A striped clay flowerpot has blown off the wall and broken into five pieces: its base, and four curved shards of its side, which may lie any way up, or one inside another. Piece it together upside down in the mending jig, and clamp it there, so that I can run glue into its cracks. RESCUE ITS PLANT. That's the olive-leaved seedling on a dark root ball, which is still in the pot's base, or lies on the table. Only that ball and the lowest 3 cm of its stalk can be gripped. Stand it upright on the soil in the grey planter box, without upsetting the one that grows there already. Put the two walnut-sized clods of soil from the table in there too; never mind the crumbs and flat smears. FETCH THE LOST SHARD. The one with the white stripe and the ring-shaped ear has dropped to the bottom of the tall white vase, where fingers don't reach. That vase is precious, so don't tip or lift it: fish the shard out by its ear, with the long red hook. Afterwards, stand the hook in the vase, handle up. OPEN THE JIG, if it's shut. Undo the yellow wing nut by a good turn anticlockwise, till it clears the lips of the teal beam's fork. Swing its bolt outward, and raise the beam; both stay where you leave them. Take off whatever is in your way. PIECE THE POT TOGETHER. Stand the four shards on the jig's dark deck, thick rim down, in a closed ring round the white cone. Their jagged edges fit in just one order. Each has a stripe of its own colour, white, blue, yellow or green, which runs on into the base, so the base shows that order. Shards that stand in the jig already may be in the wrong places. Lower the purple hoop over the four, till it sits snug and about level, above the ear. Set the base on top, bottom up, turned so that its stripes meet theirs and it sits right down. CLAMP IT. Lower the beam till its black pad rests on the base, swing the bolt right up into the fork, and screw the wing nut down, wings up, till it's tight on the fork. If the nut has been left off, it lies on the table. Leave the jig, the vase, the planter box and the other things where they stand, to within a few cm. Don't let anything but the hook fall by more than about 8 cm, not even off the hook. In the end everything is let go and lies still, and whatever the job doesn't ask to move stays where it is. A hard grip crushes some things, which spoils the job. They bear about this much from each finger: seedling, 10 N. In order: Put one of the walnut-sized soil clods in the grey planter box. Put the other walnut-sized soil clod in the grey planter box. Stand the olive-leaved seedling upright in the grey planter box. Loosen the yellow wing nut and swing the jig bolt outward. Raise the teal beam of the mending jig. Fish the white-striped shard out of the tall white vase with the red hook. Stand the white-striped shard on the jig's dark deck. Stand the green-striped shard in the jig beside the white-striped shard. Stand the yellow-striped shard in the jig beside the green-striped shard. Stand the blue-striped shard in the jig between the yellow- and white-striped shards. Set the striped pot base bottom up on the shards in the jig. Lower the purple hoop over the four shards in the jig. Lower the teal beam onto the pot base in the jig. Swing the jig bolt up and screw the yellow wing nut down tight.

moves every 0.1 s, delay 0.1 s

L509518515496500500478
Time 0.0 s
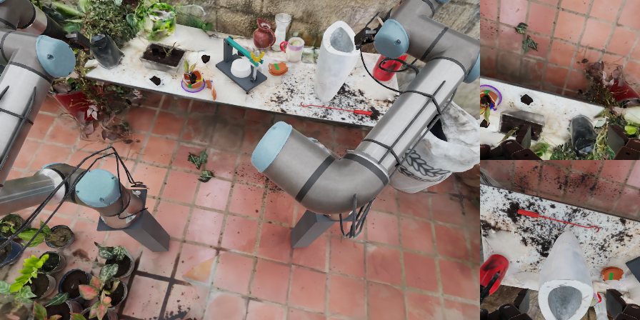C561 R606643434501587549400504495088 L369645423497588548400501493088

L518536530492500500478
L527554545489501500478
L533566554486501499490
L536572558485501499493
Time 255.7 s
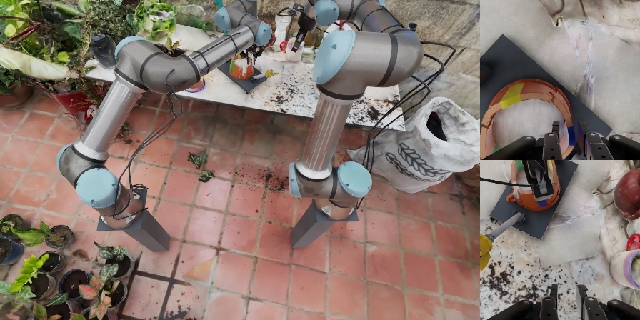C561 R562695498484598511538496593025 L515720504511599495599488491024

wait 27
L499489501
L498478501
L496468502
L496460503
L495462503
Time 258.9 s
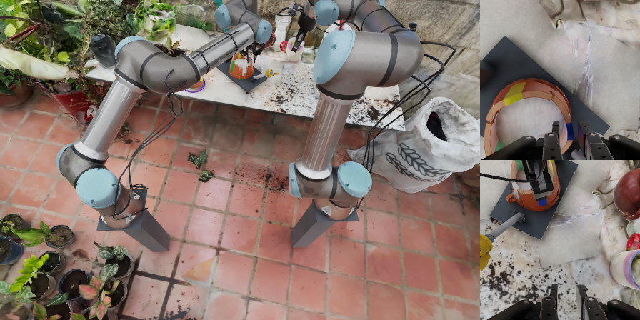C561 R562695498484598511538496593025 L515717504511599495599489490024

L496466503
L475477491503508503500
L454486479505516505500
L434493467506524508500
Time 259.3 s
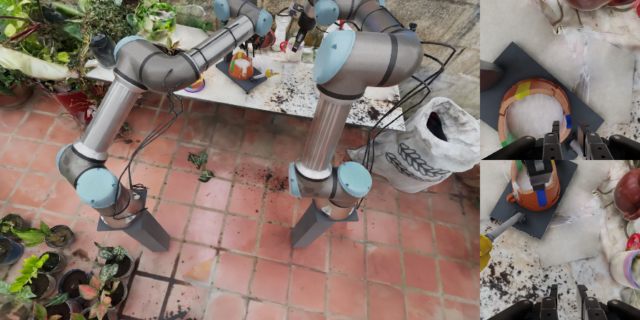C561 R562695498484598511538496593025 L513710504510599495599489489024

L420497459507529509500
L413500455507532510500
L409501452507534511500
L408501451506534511500
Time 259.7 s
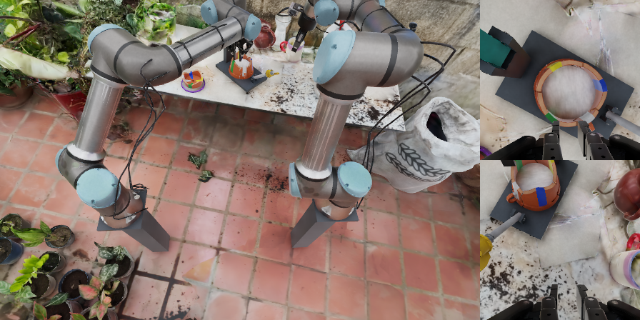C561 R562695498484598511538496593025 L496709495502600499594498467024

L407502451506535512500
L407502451505534512500
L407502452504534513500
L422501459503529511500
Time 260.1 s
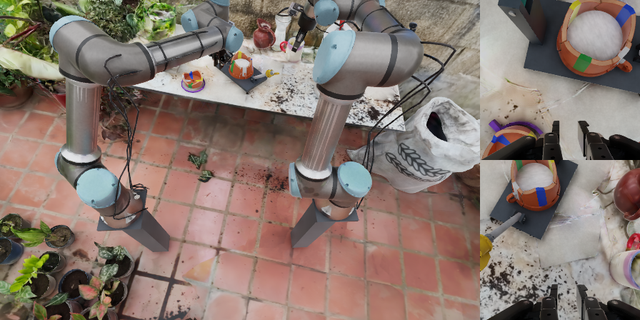C561 R562695498484598511538496593025 L474710483493600505581508441024

L436501467502524509500
L457500478501516506500
L473499487501509504500
L485499493501505502500
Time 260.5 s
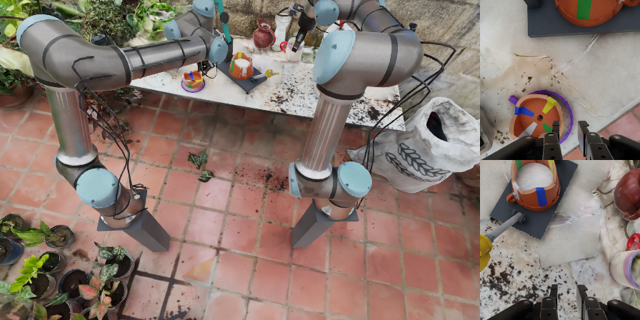C561 R562695498484598511538496593025 L458710475486599509565515426024

L493498497
L496498499
L498498500
hold
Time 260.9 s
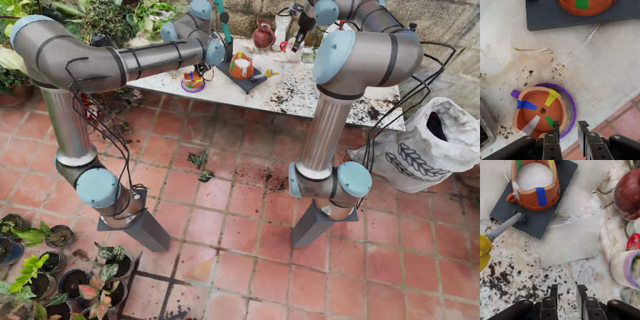C561 R562695498484598511538496593025 L456710473485598510563517424024

hold
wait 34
L498515502
L496530503500499499500
L495542504
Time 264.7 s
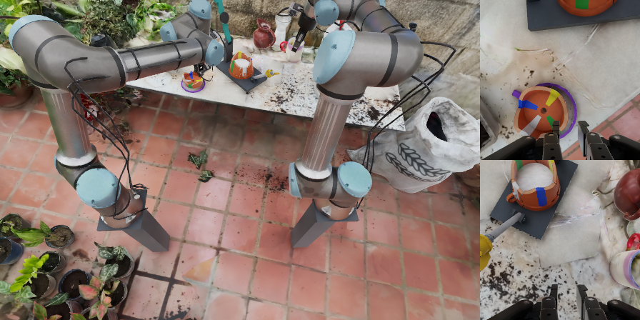C561 R562695498484598511538496593025 L455711474486598510563517424024

L493549505
L493548505
L494544505
L495535504
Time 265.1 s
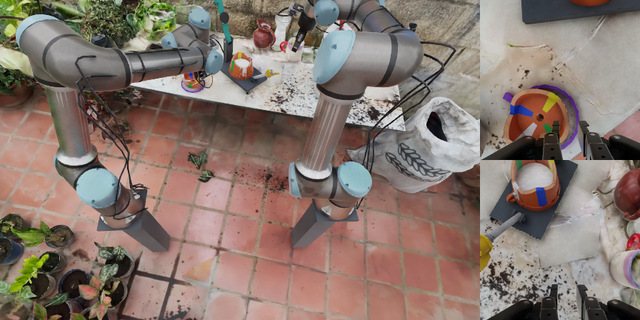C561 R562695498484598511538496593025 L454721475486599510564516425024

L496528503
L497518502
L498512501
L498507500500500500476
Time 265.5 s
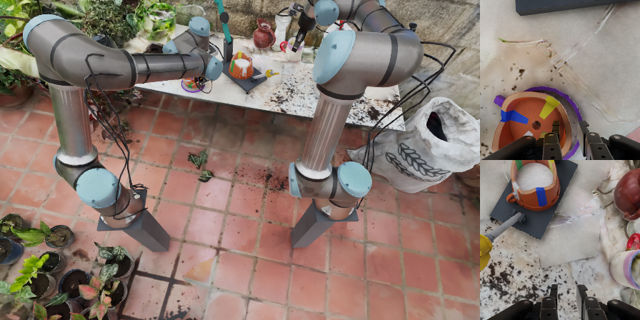C561 R562695498484598511538496593025 L453728476486599510564516425024

L499504500500500500476
L499502500500500500476
hold
L499501500500500500490
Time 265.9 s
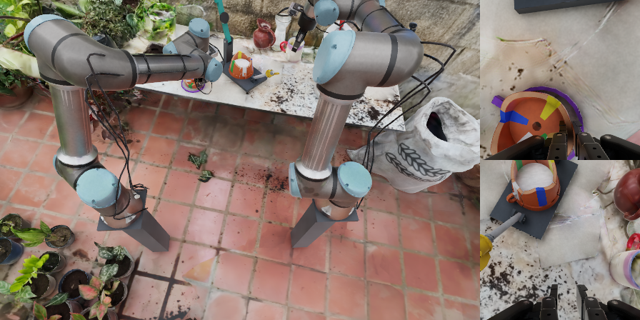C561 R562695498484598511538496593025 L453729476486599510564516425009

L499501500500500500491
L499501500500500500491
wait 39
R482490484491491508540 L499485499
R465480469483482515540 L500470499
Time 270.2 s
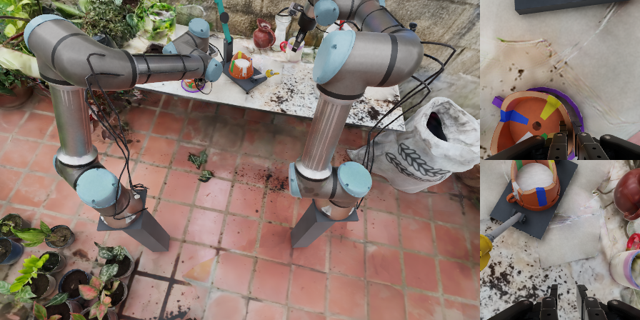C561 R562695498484598510537496593025 L453729476487599510564517425009

R449469455476473524540 L508452490507490493491
R439463445471468531540 L518437484515481485491
R434458440470466536540 L530429472523469473491
R432455437470466540530 L538425463529460464491
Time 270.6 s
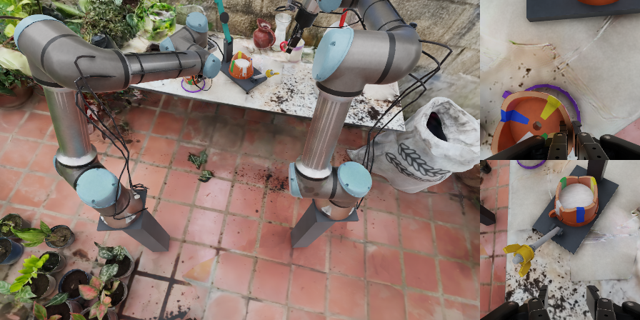C561 R551689488468594488518518597055 L455720474490598514569517430009

R431453437471467543516 L544423456530455455491
R430452437472469545514 L547421453530453448491
R430452437474471548510 L548420450526454442491
R431452438474473549500 L548418449523456437491
